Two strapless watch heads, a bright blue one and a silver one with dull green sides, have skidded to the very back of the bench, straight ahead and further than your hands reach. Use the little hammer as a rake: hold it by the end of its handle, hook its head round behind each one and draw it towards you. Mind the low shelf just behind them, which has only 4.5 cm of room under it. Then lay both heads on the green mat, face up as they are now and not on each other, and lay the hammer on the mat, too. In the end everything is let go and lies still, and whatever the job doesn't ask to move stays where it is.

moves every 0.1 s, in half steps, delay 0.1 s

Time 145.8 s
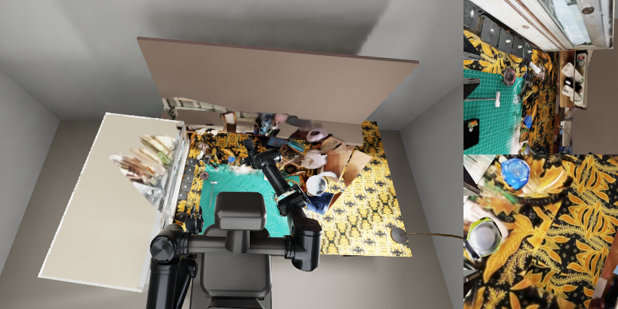C566 R529839396483591537593501538079e569761310 L458815316503537593600500497020e442742199

R505508515499462494500e519458541
R505510515499464494500e509458541
R508508519499464494500
R505512515499472496500
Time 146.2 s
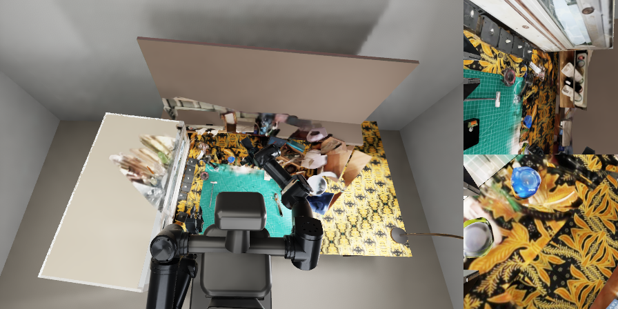C566 R528841398475592530579501561079e572754317 L458815316503537593600500497020e442742199

R502516510499484496500
R497516505500490498500
R494514501
R496514501
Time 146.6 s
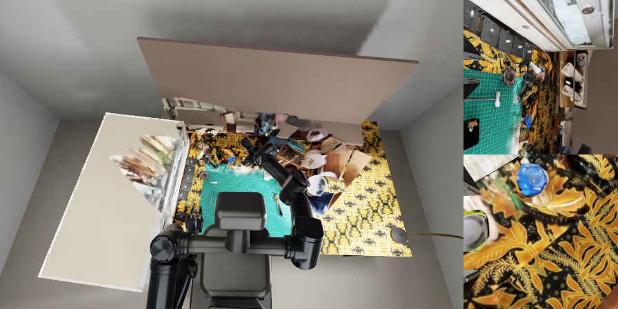C566 R529844400474593527572500570079e569751320 L458815316503537593600500497020e442742199

R496514499
R496514501
R496514501
R494508499
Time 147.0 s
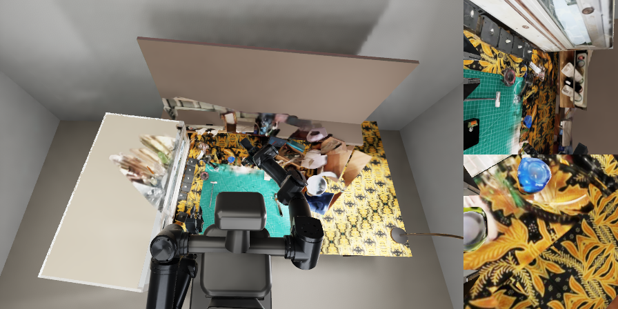C566 R529847400474593527572500570079e566751320 L458815316503537593600500497020e442742199

R496502499500500500460
R496500499500500500460
R498500498500500500460
R498500498500500500460
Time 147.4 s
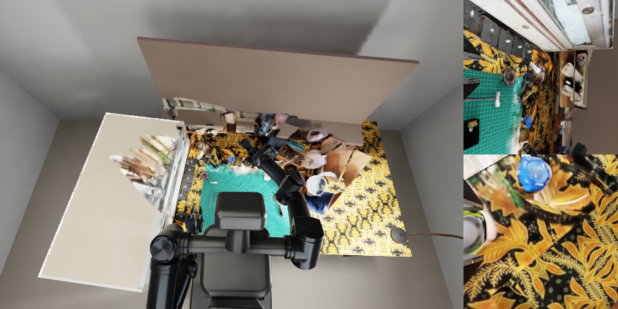C566 R528848400474593527572500570049e565750320 L458815316503537593600500497020e442742199

R496500499500500500460
R498500498500500500460
R498500498500500500460
hold
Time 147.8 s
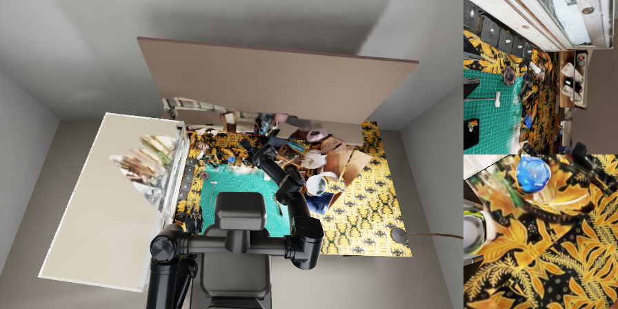C566 R528848400474593527572500570049e565751320 L458815316503537593600500497020e442742199

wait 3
R499478496
R499456496
R499454476500510502490
R499464449500522502490
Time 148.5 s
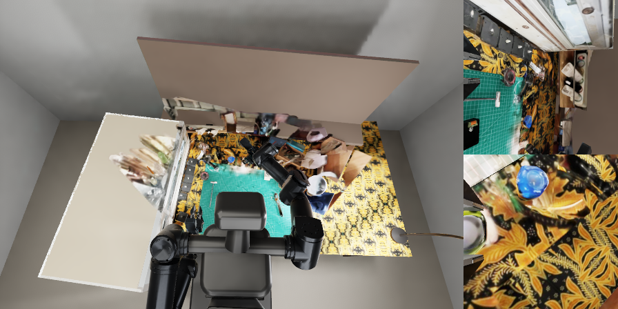C566 R528842399475593527573499569049e570752319 L458815316503537593600500497020e442742199

R496480446498518502490
R495492440499520504490
R495498431500524502490
R494506430498522502490
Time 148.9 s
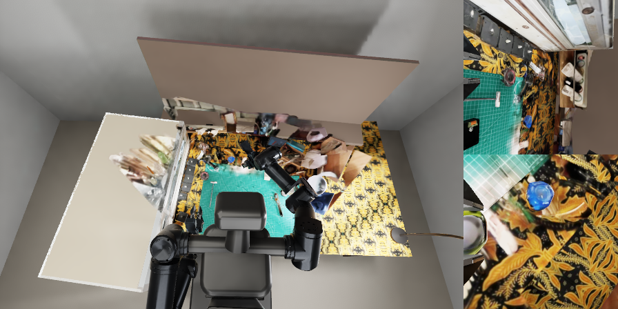C566 R528838389480593532582498557049e577759310 L458815316503537593600500497020e442742199

R492506428497522505490
R492502430499524504490
R491504432499522504490e502536436
R491506453497514503490e509516465
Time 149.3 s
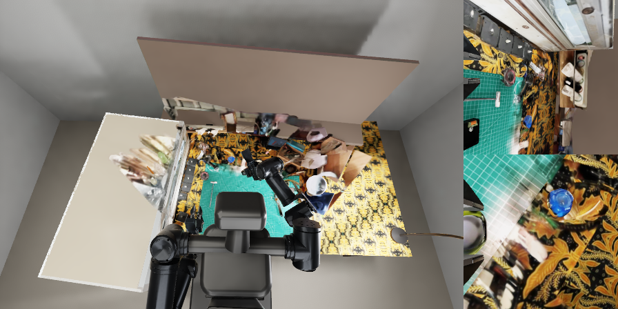C566 R527837376485592535591499542049e578768298 L458815316503537593600500497020e442742199

R503520475498508500490
R501524485500506500490
R500528482500506500490
R498524484
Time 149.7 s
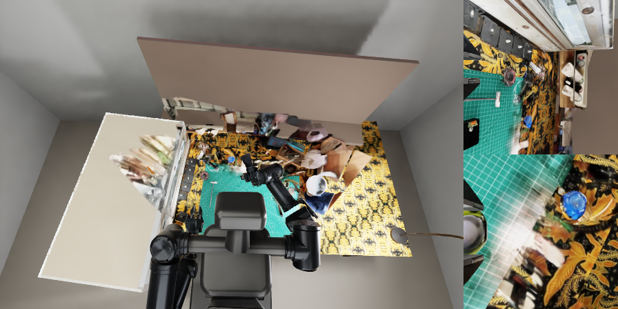C566 R527841370487593535593500536049e578771293 L458815316503537593600500497020e442742199

R499520486498504500490e512498497
R498512492e513494505
R506512499
R503510503
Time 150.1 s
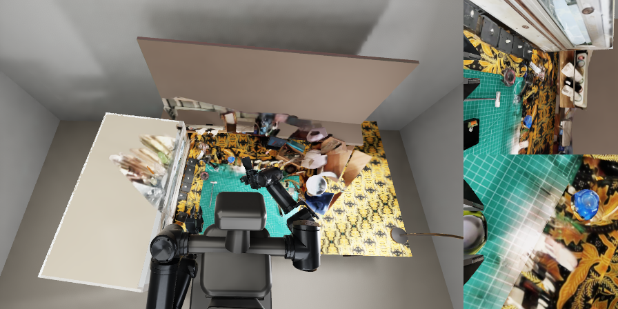C566 R527844368487593535594500534049e580771291 L458815316503537593600500497020e442742199

R500514502
R500514502
R500510502
R498504500500498500520
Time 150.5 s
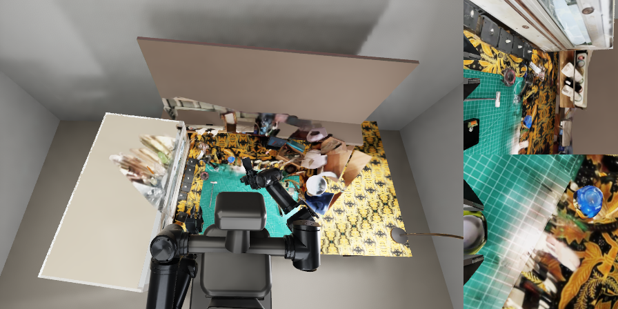C566 R527847368487593535594500534049e580771292 L458815316503537593600500497020e442742199

R498500502500500500520
R501500504500500500518
R500500502500500500506
hold
